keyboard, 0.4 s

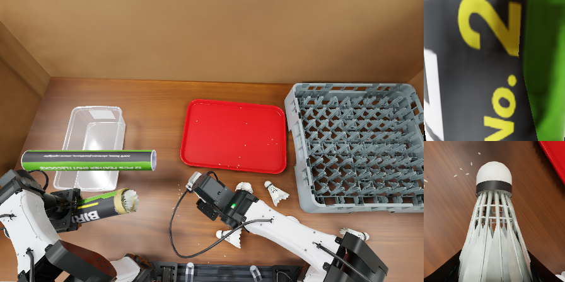R -4 789 155, -30 90 31, 62 -6 78, 41. L -391 757 97, 7 100 0, -16 1 99, 68. Camera 891, 1 91 41, 100 -1 0

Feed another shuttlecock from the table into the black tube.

R> a23 r26 w4 i4 q10 l3 x3 L> x41
